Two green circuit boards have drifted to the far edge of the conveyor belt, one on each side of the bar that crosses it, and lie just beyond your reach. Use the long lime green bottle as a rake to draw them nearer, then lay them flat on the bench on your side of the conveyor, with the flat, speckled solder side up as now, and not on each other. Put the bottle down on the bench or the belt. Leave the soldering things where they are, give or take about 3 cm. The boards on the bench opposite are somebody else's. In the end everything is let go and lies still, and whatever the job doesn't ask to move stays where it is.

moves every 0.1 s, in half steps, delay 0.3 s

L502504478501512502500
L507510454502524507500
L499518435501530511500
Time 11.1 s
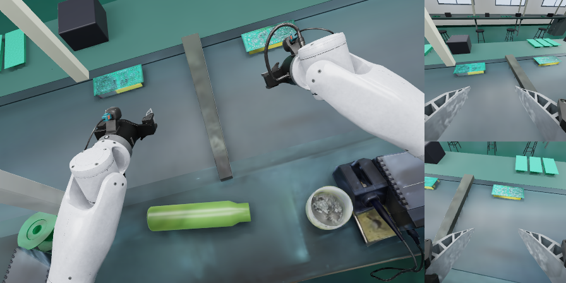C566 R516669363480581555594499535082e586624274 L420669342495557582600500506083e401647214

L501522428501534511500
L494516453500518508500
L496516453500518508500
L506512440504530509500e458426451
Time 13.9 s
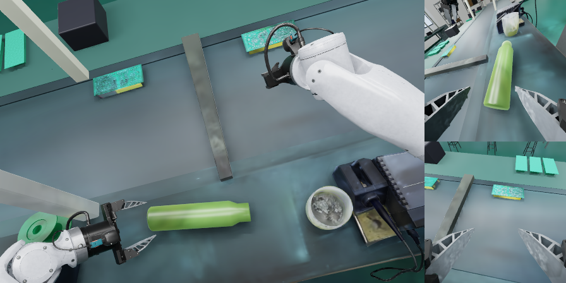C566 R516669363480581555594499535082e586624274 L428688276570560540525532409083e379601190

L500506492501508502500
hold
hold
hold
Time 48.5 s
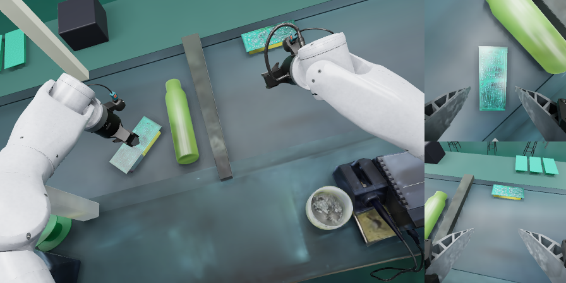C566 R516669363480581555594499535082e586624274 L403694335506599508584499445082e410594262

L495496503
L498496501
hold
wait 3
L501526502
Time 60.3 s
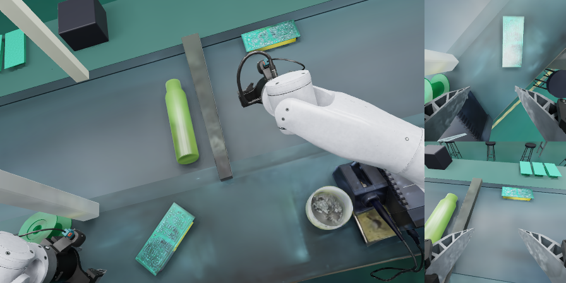C566 R500672355481576563595499531082e580629276 L400674251505600507583500444082e395549198

R428518459505502504500
R428516459507500504500
R431518458507500504500
R431520458507500504500
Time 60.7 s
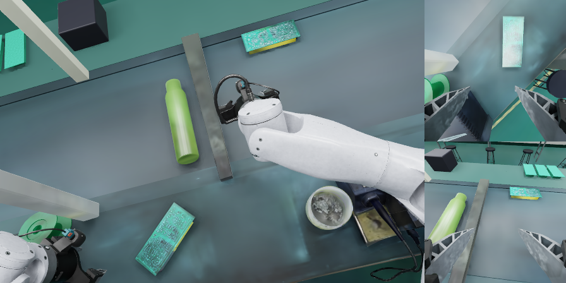C566 R487675348481572567596499528082e573634276 L400674251505600507583500444082e395549198

R432522460506502502500
R432522460506502502500
R430522460505500504500
R433524458505500504500
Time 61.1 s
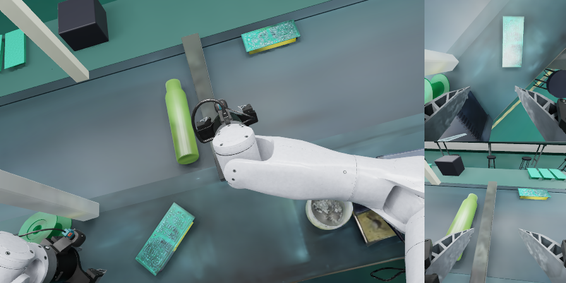C566 R474678341481567572596499527082e563640276 L400674251505600507583500444082e395549198

R437526459505502504500
R438528462506502502500
R447526467
R458520472501500502500
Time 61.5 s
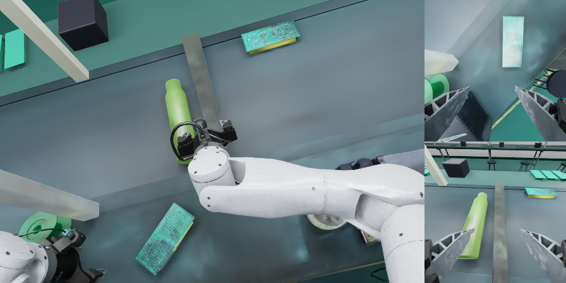C566 R462682334481563576597499525082e552645275 L400674251505600507583500444082e395549198

R468514481503502503500
R474514482
R476512483502500501500
R480508488e481516480
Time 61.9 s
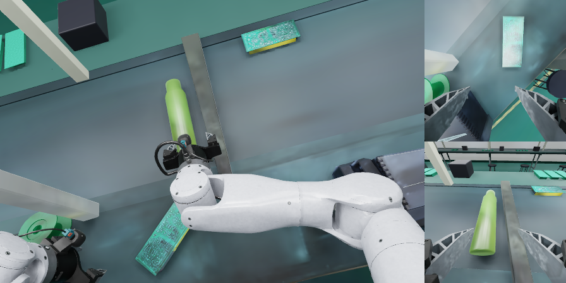C566 R452686329481560578597500524082e543648272 L400674251505600507583500444082e395549198

R484508489e483516479
R487510488500500500500
R486508490
R486508490
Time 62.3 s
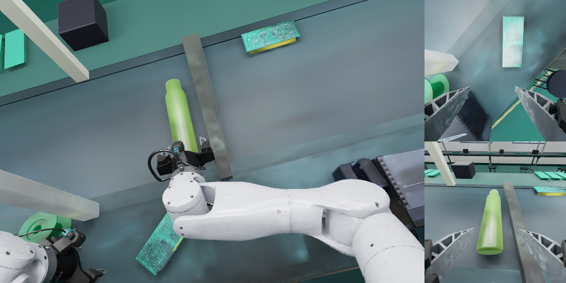C566 R448688327481558579597500523082e539650270 L400674251505600507583500444082e395549198

R486506492501502502500
R491504493
R495504495
Re499508489
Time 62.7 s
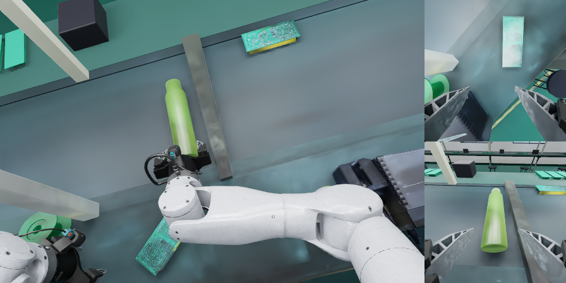C566 R446689325482558580597500523082e537651268 L400674251505600507583500444082e395549198

Re499508489
R499504496
hold
hold
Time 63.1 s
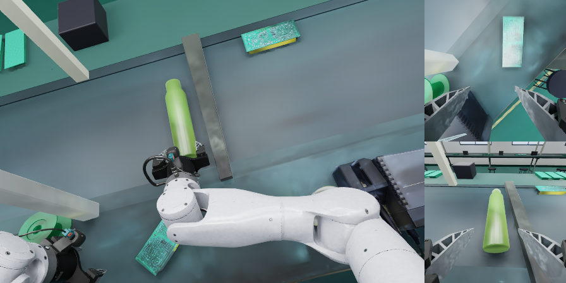C566 R445689325482557580598500522082e536652267 L400674251505600507583500444082e395549198

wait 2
R498526514
R495550524
R502554523
R501530511
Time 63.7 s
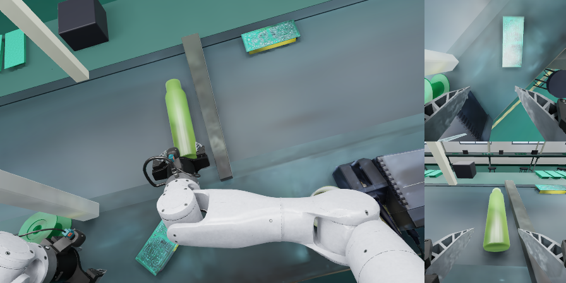C566 R445690325481557580597501523082e536652266 L400674251505600507583500444082e395549198

R499524510
R497526512
R501526511
R500520508
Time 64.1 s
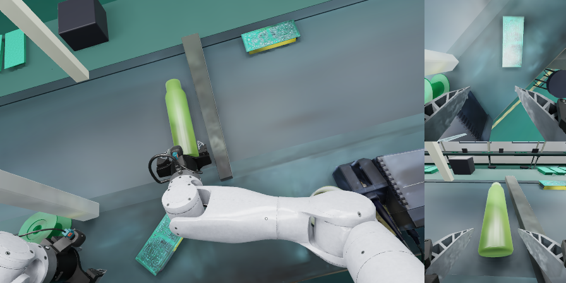C566 R445698329481557580597500522082e534652266 L400674251505600507583500444082e395549198

R498518506
R498516506
R498514506
R501512504
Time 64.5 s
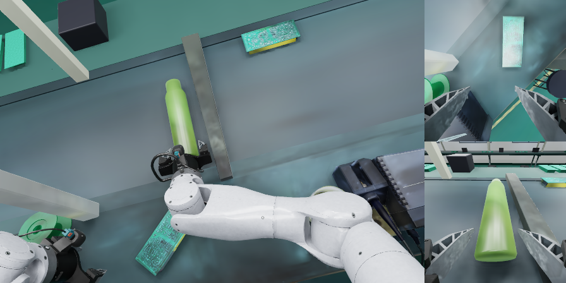C566 R444703331481557580597500522082e533652265 L400674251505600507583500444082e395549198

R501512504
R499510504
R499506502501498498460
R500502500500498500460
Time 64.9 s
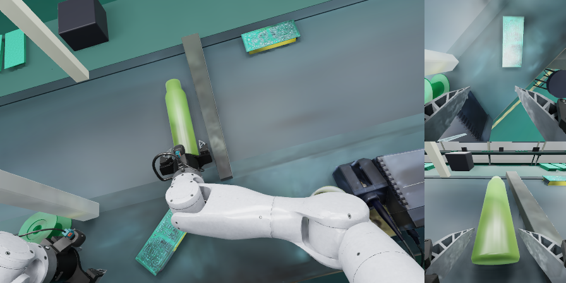C566 R444706332481557580597500522082e532652265 L400674251505600507583500444082e395549198

R500500500500500500460
R502500501500500500460
R502500501500500500460
R502500501500500500460
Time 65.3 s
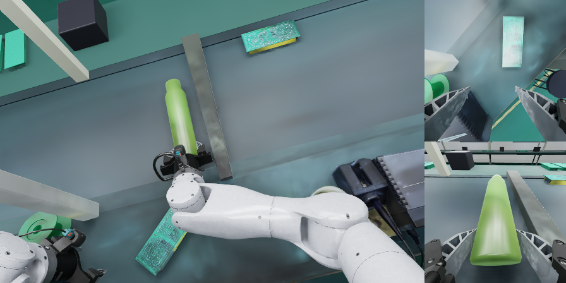C566 R444707332481557580597500523065e531652265 L400674251505600507583500444082e395549198

hold
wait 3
R508480502493496488490
R513462504487492478490
R511440511486490475490
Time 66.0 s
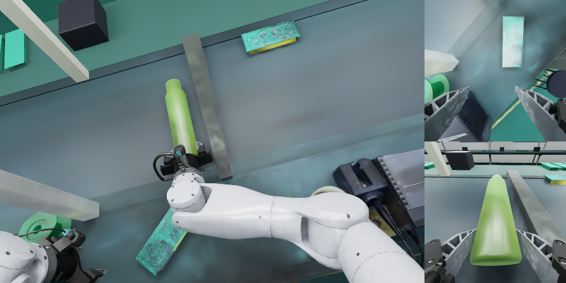C566 R444707332481557580597500523065e532652266 L400674251505600507583500444082e395549198

R512430516487490473490
R509428521489488472490
R509432521491486473490
R511446520497482474490
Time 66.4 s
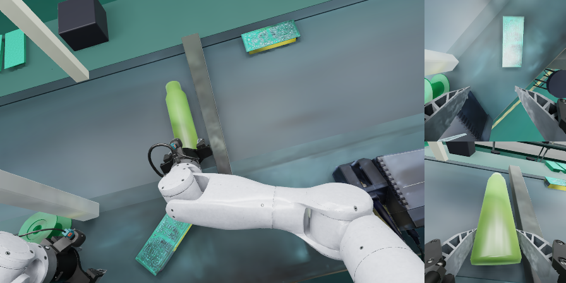C566 R447701332487569571594486530065e532649270 L400674251505600507583500444082e395549198

R517458521503478476490
R525468523504476472490
R528468526504476472490
R524464525506476472490
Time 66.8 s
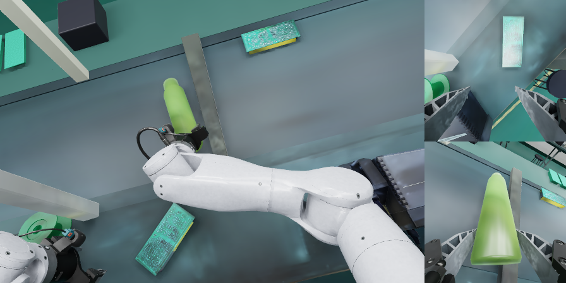C566 R450691335494575566585469543065e531643275 L400674251505600507583500444082e395549198

R522464527506478472490e514438547
R517464528506478472490e509426550
R518450538508476471490
R515454535506476472490
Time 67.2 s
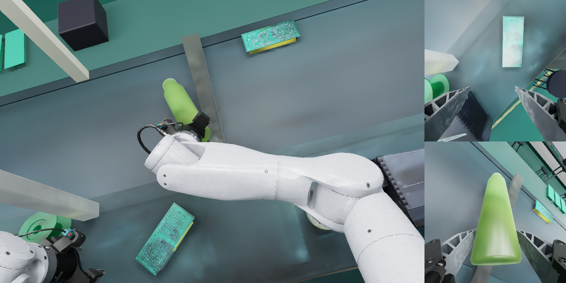C566 R456687337498576565568454557065e534637280 L400674251505600507583500444082e395549198

R515452537508476471490
R515442544511476470490e478352535
R510436544511474470490e466348519
R509412548514474471490
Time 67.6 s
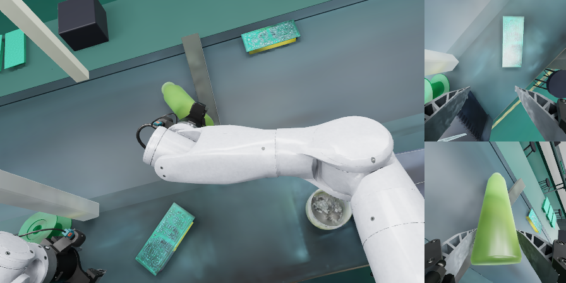C566 R459682341501576564546442568065e535619289 L400674251505600507583500444082e395549198

R513396549516476471490
R520398553516476471490
R528406558516476471490
R539432561513486477490
